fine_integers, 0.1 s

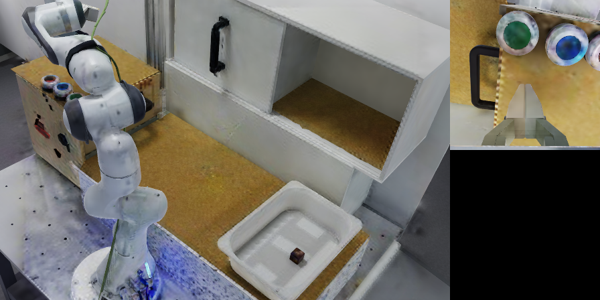R 197 484 333, 14 1 -99, -19 98 -2, 0. Camera -619 -875 1287, 59 48 -65, 67 -74 7
19704,48408,33308,-2919,29890,-115,0

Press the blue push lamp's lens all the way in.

18117,51985,32515,-2738,30731,-80,0
